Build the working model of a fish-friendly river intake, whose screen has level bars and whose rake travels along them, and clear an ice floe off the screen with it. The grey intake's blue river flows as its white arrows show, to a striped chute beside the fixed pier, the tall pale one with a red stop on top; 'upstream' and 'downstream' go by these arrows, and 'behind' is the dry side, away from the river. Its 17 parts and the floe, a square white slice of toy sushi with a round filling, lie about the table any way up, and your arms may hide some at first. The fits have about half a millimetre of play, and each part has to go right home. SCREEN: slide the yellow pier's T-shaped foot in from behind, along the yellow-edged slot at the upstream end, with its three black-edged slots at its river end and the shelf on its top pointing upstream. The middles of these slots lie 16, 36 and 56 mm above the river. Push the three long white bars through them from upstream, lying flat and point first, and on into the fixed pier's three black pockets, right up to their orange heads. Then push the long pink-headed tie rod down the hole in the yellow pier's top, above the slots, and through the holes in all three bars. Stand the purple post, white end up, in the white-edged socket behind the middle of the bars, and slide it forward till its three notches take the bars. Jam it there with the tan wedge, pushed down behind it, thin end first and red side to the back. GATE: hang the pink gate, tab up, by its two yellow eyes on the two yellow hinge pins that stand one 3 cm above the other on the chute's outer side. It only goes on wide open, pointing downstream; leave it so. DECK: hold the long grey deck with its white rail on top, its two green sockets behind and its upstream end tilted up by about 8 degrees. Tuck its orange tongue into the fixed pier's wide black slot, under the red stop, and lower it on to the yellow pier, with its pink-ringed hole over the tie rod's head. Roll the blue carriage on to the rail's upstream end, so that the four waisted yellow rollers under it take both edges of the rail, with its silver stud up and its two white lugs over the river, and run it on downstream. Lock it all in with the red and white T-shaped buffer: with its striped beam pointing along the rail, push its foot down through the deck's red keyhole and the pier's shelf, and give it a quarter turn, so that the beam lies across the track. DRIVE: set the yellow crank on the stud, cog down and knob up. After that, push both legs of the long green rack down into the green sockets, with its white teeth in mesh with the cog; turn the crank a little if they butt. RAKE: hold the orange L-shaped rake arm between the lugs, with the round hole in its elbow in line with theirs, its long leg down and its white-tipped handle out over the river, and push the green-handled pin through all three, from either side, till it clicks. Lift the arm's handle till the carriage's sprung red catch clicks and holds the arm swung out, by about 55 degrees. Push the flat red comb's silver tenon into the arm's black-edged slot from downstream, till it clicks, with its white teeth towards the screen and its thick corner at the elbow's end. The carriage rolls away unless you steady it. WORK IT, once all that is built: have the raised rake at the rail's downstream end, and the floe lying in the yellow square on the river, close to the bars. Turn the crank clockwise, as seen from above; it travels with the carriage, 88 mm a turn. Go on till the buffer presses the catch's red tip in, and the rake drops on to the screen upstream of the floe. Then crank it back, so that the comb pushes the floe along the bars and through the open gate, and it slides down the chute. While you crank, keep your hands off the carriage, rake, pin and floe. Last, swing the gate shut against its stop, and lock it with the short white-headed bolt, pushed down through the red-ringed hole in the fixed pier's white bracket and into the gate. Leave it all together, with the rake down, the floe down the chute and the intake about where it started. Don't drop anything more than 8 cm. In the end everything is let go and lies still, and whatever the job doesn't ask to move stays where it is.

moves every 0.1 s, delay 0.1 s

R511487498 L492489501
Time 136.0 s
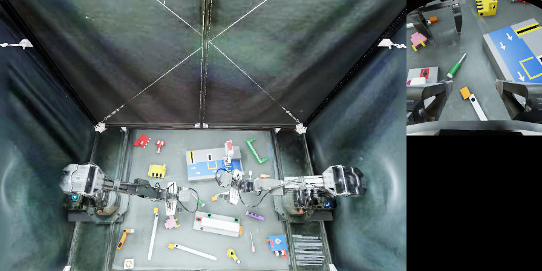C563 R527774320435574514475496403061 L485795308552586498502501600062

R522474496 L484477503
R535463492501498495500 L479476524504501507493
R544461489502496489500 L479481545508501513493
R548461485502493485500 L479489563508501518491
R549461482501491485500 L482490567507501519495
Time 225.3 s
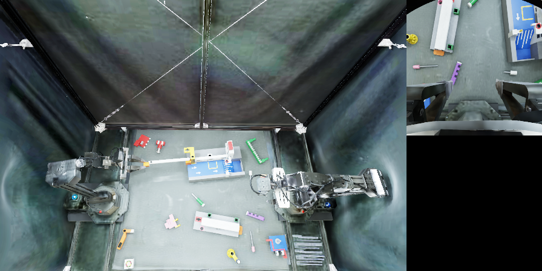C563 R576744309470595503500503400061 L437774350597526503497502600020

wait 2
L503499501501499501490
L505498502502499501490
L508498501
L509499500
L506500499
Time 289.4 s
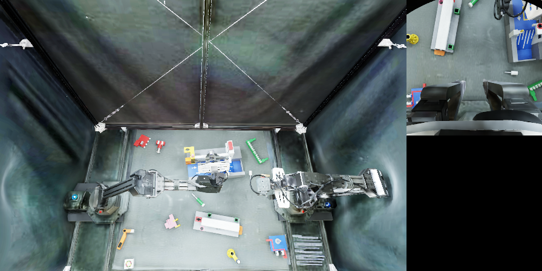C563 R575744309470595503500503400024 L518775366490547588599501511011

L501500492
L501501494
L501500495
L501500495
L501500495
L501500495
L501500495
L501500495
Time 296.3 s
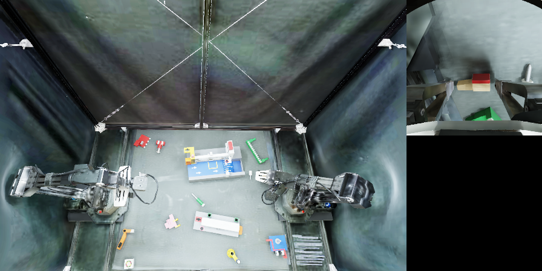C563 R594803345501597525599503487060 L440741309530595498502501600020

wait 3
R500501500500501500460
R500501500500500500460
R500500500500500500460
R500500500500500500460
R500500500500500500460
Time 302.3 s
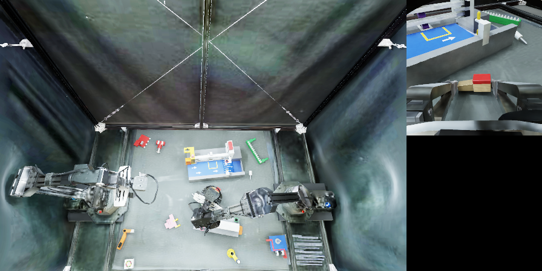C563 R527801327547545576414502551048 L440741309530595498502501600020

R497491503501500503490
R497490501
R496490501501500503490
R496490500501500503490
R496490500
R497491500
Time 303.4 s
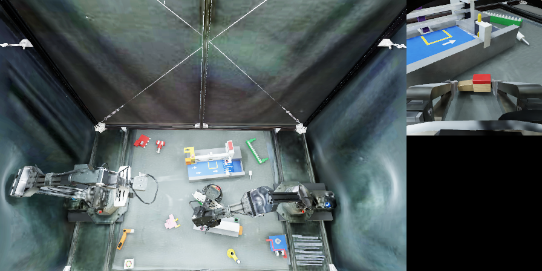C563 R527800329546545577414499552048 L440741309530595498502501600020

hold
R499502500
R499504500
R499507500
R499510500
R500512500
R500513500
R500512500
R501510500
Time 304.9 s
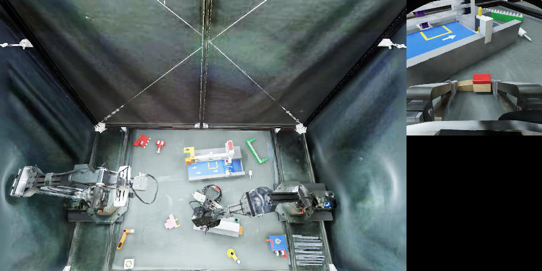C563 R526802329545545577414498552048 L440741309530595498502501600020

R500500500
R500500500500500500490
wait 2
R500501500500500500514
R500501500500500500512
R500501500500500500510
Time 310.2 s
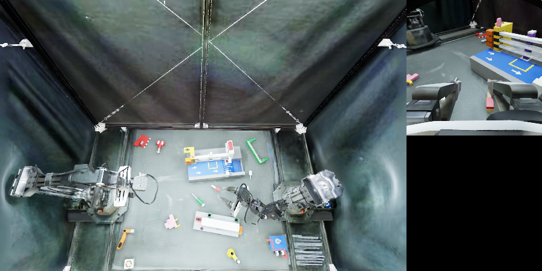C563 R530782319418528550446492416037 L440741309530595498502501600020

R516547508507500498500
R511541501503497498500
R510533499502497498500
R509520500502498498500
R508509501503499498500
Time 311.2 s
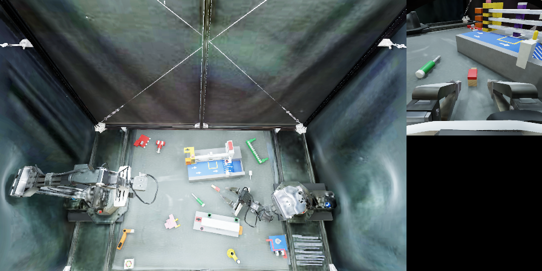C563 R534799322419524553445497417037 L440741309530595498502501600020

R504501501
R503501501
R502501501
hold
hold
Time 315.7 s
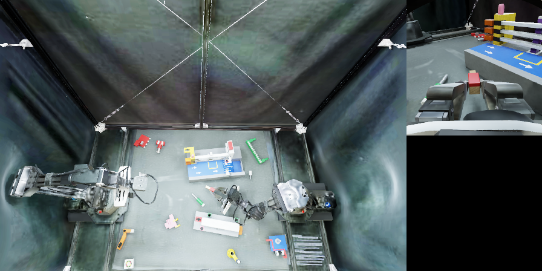C563 R517792323417521552446495416015 L440741309530595498502501600020

R439462482497490512490
R437459486490490512490
R436457489484491511490
R438452495478491510490
R440448498475491508490
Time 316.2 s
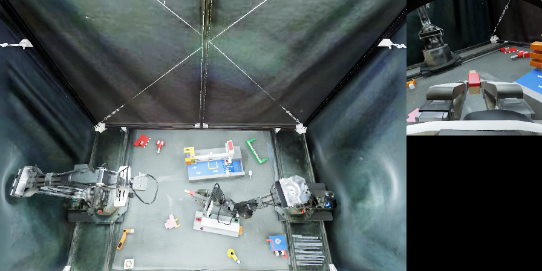C563 R491778316409514538460476412015 L440741309530595498502501600020

R446442505474492506490
R451437508474492505490
R461433514475493503490
R469431518476494501490
R480428522477496499490
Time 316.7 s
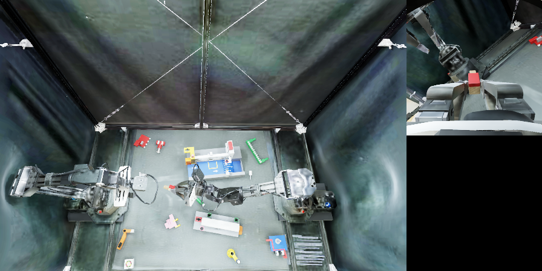C563 R470757318405522521470440426015 L440741309530595498502501600020

R488427524479497498490
R499429528480499496490
R507432531482501494490
R516440535484503492490
R522445537486505490490
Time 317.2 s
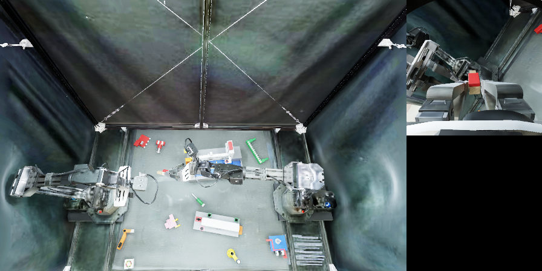C563 R468733329408537510463422450015 L440741309530595498502501600020

R529456539487507487490
R533463541487509485490
R539479543488510481490
R542491544489511479490
R543511544489510475490
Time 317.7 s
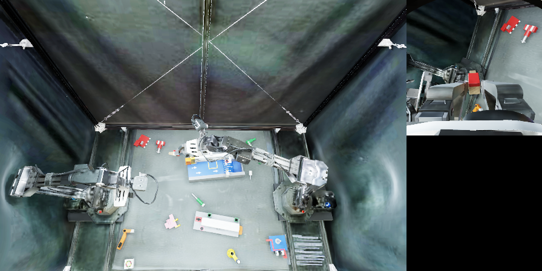C563 R481721346422561511438426474015 L440741309530595498502501600020

R542528543489509472490
R537544537489506471490
R532553532489503473490
R527560525489500474490
R526562521489498475490
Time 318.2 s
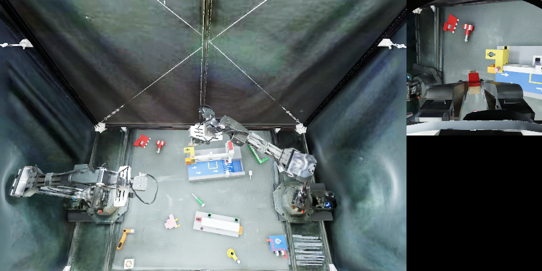C563 R498738362455589504411455491015 L440741309530595498502501600020

R527558517488496477490
R528555515487496478490
R527544513488497482490
R524536510489497485490
R520526507491498488490
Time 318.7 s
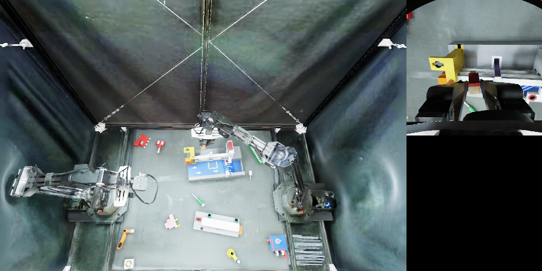C563 R510764368488598485401487492015 L440741309530595498502501600020

R518522506492498490490
R515520504493498492490
R513520503494498493490
R508518501496499496490
R504518500
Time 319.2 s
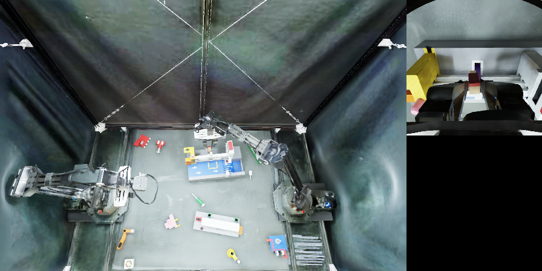C563 R517775370503597474401501490015 L440741309530595498502501600020

R502512499
R501506499
hold
hold
hold
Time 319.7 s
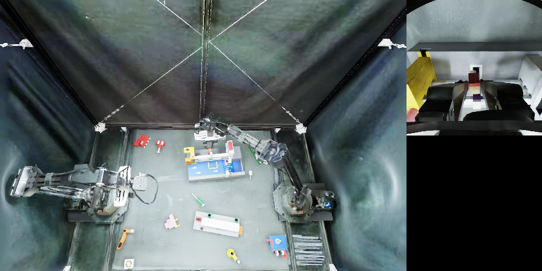C563 R518779370504596474401501490015 L440741309530595498502501600020

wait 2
R502501499500502499490
R503501499500504497490
R503501498500505496490
R503500498500505496490
R502502497501503497490
R500502498
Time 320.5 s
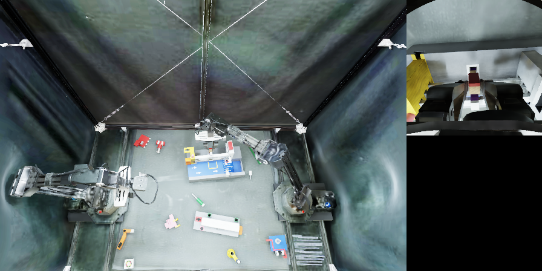C563 R519780369506596473400505494015 L440741309530595498502501600020

R500502497
R498500497
R498498497
R498498497
R498498497
R498498497
R498497498
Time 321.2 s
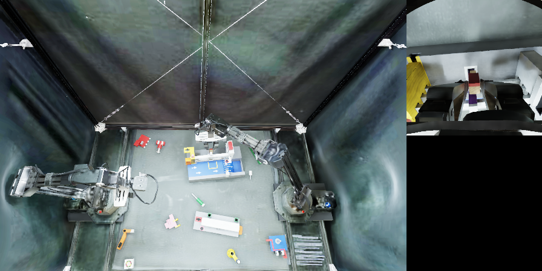C563 R520781369508596473400507495015 L440741309530595498502501600020

R498497499
R499497500
R499497500
R499497501
R499498500
R500498501
R499498500
R500498501
R500498501
R499498500
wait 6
R499500500
R497500499
R497502499
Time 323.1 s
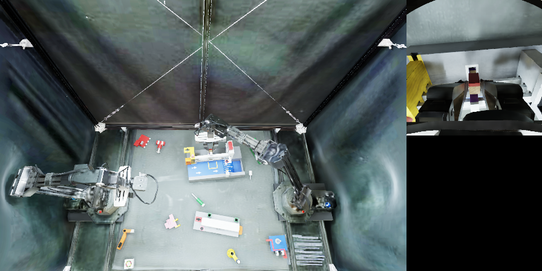C563 R519780369507596474400506495015 L440741309530595498502501600020

R498505499
R499506499
R500508499
R501510499
R501512498
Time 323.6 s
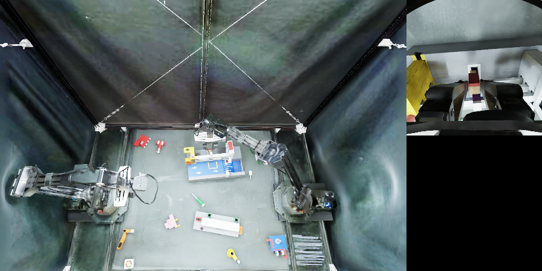C563 R518780369506597475400505495015 L440741309530595498502501600020

R503513497
R503514497
R503514497
R503514498
R503515497
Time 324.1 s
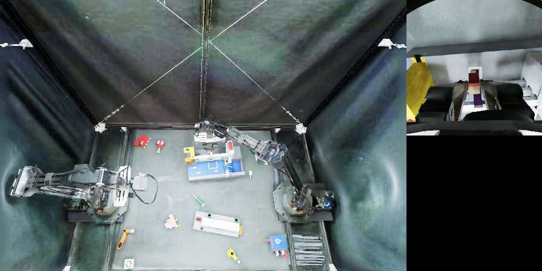C563 R518782369505597475400505496015 L440741309530595498502501600020

R503516497498499497490
R504516498498499497490
R504517497498499497490
R504518497498499497490
R504517498498499498490
R500500500500500500490
hold
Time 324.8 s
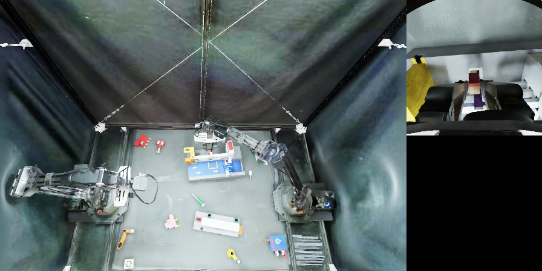C563 R518782369505597475400504496015 L440741309530595498502501600020

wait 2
R501501499
R502501498499499498490
R503500499499499497490
R503500498498499497490
R502504499
R502506500
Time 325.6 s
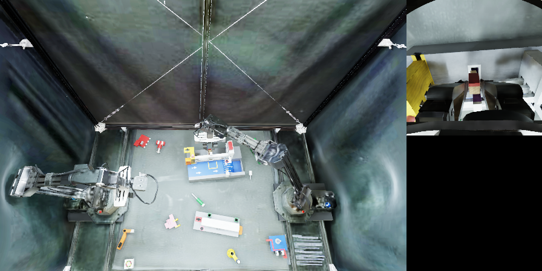C563 R518780369507597475400506495015 L440741309530595498502501600020

R501507499
R501508500
R501508500
R501507500
R501503500
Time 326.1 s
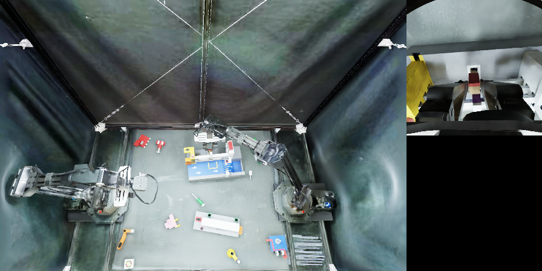C563 R518781369508596474400506495015 L440741309530595498502501600020

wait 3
R503502501
R504502501500499501490
R505503500
R504504499
R503501499
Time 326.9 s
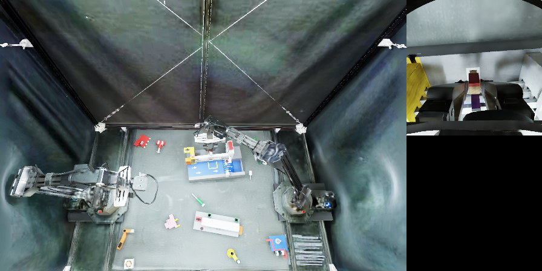C563 R519784369508596474400507494015 L440741309530595498502501600020

R503501499
R503501499
R503501499500500499490
R502501499
R502502499
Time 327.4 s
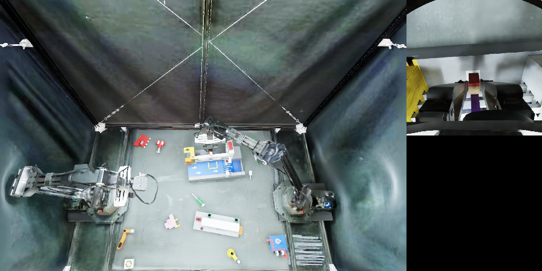C563 R519785369508596474400506494015 L440741309530595498502501600020

R503504500
R503505499
R503505499
R503506499
R503508499
R500500500500500500490
R500500500
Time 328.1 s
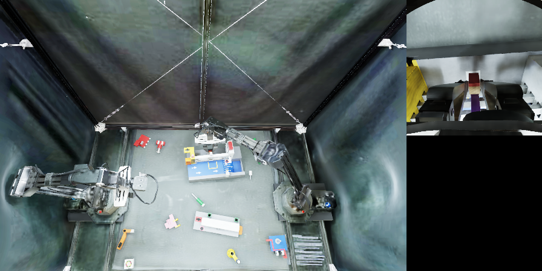C563 R519786368507596474400506494015 L440741309530595498502501600020

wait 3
R500502500
R501503499
R500502500
R500502500
R501509500
R500512500
R501513500
R501513500
R502514500
R502513501
R501513500
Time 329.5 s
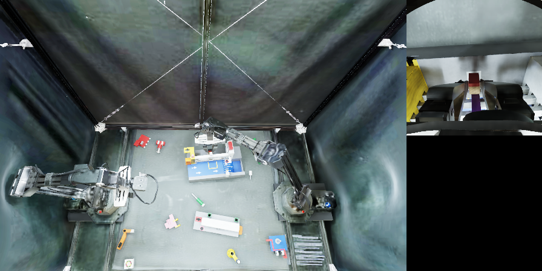C563 R519786368507596474400505494015 L440741309530595498502501600020

R501513500
R502513501
R502513501
R500500500500500500490
R500500500
R500502499
hold
hold
R501502499
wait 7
R501502500500500500514
R500502500500500500508
R500501500500500500506
R501500498
hold
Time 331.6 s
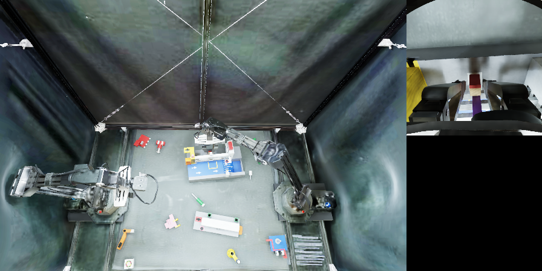C563 R518787368506596474400505494023 L440741309530595498502501600020

hold
R500488502 L508506497501507501500
R499477506 L516512494501513501500
R497468509 L528525488501522503508
R497464511 L535535484501529504508
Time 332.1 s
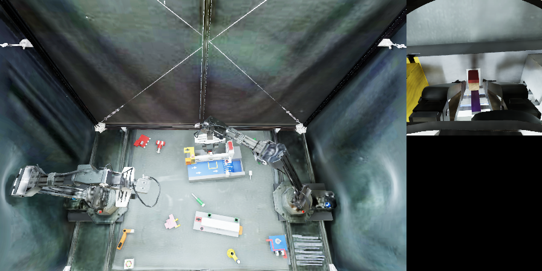C563 R518783368508596473400506493023 L443744308529596496513500599022

R498464509 L539544481501533504510
R499465506501500501500 L538548480500534503506
R500461491502494503500 L535552480499533502509
R501456478504488506500 L532555480499532501507
R504446462507481509500 L527558481499531501500
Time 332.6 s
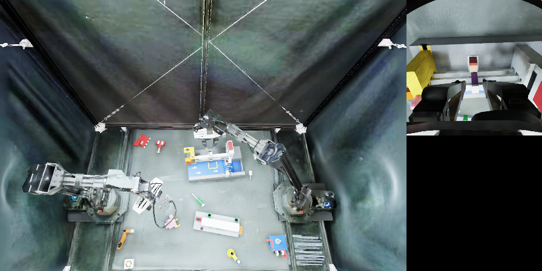C563 R518770368508596474401506489023 L459763300519597485561500579036

R507441449508476511500 L523559482499530500500
R514444442508474511500 L517554485499525500500
R520449442508473511500 L512548488499521500500
R529455443509472511500 L506536491499516500500
R534460444509472511500 L503527494499512500500
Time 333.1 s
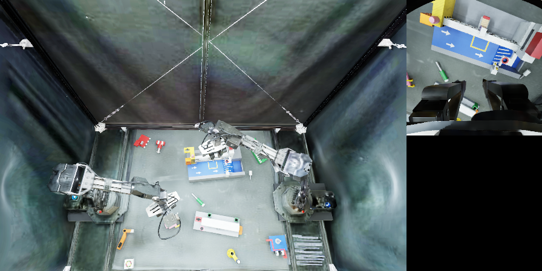C563 R525749346502599486412495453023 L468787294511597478588501547039

R541468446509471511500 L500514496499506499500
R546475447509470511500 L498506497
R553484451509468511500 L497501498
R556490453509468511500 L497500498
R559501459510467510500 L497499498
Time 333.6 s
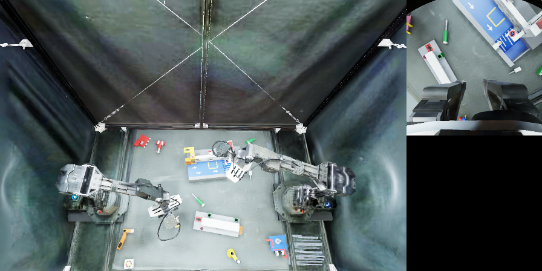C563 R545737323489599497444491418023 L468792293510597477591500540039

R561509464510466510500 L497499498
R555516472510468510500 L498498498
R550521479509472509500 L499498499
R535521487507479506500 L500498499
R524519492505484503500 L500498499
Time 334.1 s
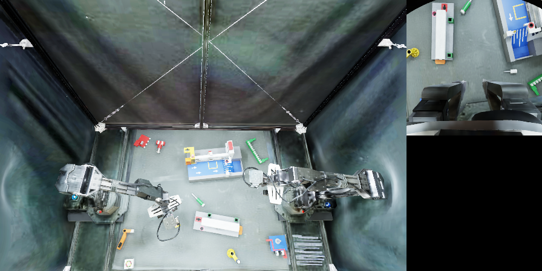C563 R571740310472596502489499401023 L468792293509597476591501540039

R511513496502492501500
R502508498501497499500
R498505499
R496504499
R496504499
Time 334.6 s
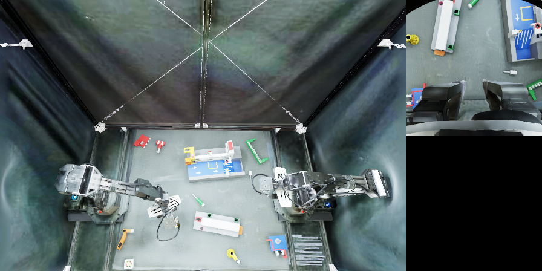C563 R576743309469595503499503400023 L468792292510597476592501540039

R496504499
R497503500
R498502500
hold
hold
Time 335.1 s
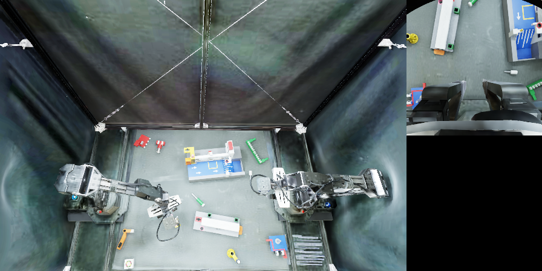C563 R576744309470596503500503400023 L468792292510597476592501540039

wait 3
L502508499
L502514498500500501500
L502518498
L501517498
L501512498
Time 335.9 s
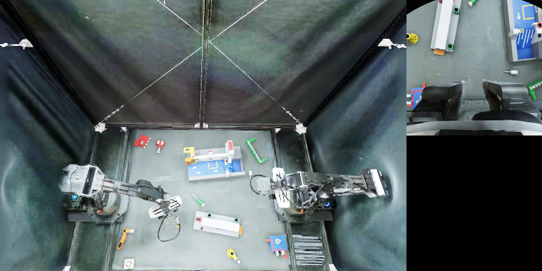C563 R576744309471596503500503400023 L468795292510597476591501541039

L500511498
L500510498
L500510498
L500510497
L500511498
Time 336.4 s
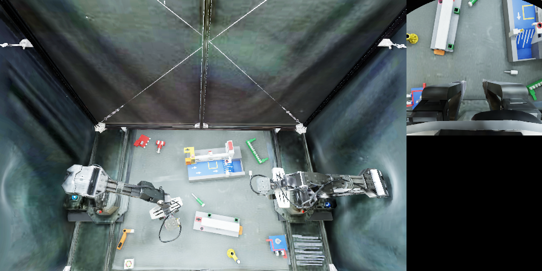C563 R576744309471596503500503400023 L469799291510597476591501541039

L499511498
L499508498
L499505499
L499504499
L498504500
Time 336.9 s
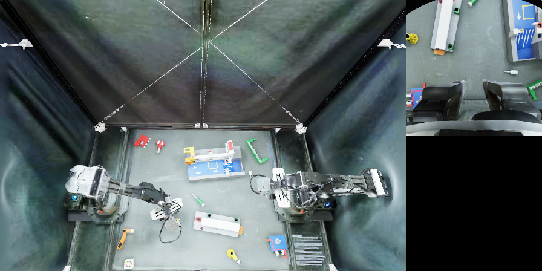C563 R576744309471596503500503400023 L469801291510597476591501541039

L499503500
L498503500
L499502500
hold
hold
hold
